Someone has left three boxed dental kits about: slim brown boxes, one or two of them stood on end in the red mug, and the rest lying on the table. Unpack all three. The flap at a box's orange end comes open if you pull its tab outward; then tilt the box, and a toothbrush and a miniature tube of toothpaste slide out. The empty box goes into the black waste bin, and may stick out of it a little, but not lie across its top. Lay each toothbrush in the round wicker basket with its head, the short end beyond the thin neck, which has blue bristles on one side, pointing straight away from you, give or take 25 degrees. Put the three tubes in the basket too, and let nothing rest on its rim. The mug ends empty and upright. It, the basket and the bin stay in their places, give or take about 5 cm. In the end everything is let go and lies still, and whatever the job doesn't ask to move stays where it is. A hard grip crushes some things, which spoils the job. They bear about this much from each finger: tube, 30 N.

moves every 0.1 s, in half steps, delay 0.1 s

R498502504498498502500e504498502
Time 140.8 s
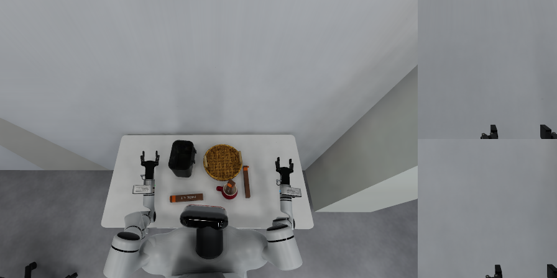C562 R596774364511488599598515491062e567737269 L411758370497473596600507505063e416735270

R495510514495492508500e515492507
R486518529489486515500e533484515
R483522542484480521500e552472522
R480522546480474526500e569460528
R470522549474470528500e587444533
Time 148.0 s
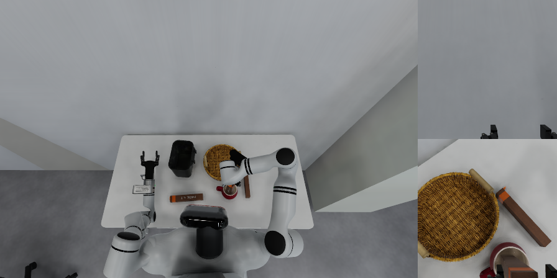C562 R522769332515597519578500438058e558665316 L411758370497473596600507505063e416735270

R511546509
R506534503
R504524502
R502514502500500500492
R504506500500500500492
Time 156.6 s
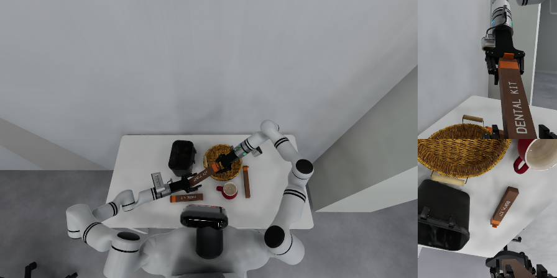C562 R499745338432568473538501407034e575682311 L479756329590525537538500408058e375701271

L510502505502500500492
L504500504502500500492
L500500502500500500484
L500500502500500500484
L500500500500500500484
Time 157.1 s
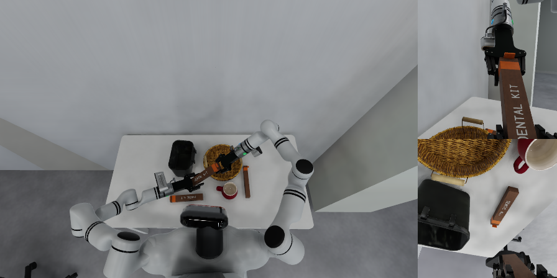C562 R499745338432568473538501407034e575682311 L481756330590524537538500408043e377703272

L500500500500500500484
L500500500498500500484
L502500500500500500484
L502500500500500500492
L500500500500500500492
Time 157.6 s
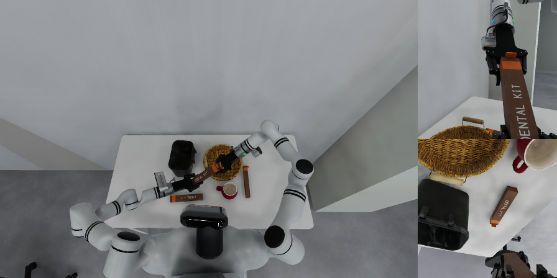C562 R499745338432568473538501408034e575682311 L481756331590524537538500408035e377703272

R500500500500500500516 L500498500500500500492
R500500500500500500516
R502500500500500500512
hold
hold
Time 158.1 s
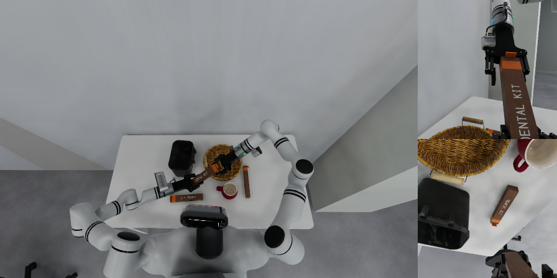C562 R499744338432568473538501407049e575682311 L481756330590524537538500408035e377703272

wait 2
R512490505
R523482508
R538466519
R548454522
R536462519
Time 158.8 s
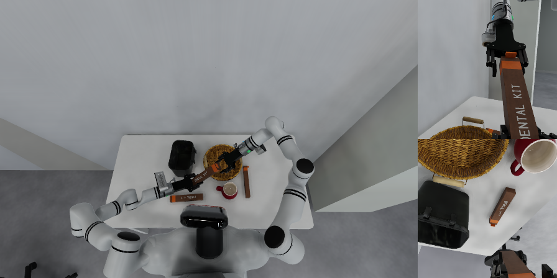C562 R505740340432568472538501408049e575680312 L481756331590524537538500408035e377703272

R523472512
R521476510
R509480507502498496492 L492500495498496502490
R492486501505496490492 L481498492497494506490
R476480500510492479484 L456496484491488513490
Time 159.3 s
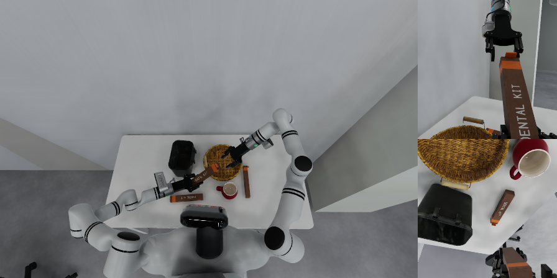C562 R510734342433569473539501408044e571675313 L480756330589525538539500408035e376701270

R470474505516490473484 L438494481490484519490
R460466505519488468484 L430496476490482523490
R460466505519488466484 L428498478490482523490
R458462506521486466485 L444500481491486517490
R458464502519486466488 L461502487493490513490
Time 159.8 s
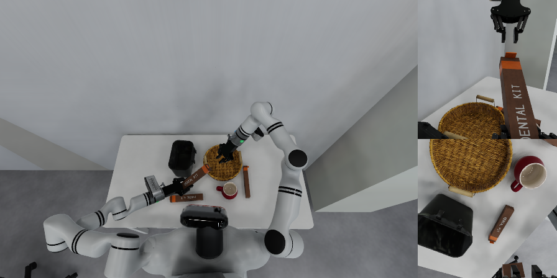C562 R502727343456587478546501411017e562663314 L467753325578541547551500414035e368689260

R454476498517486468490 L481502494497496506490
R451488494516488473493 L492502499
R457510486509492483500 L498504500
R469524485505496492500
R479530490501498494500
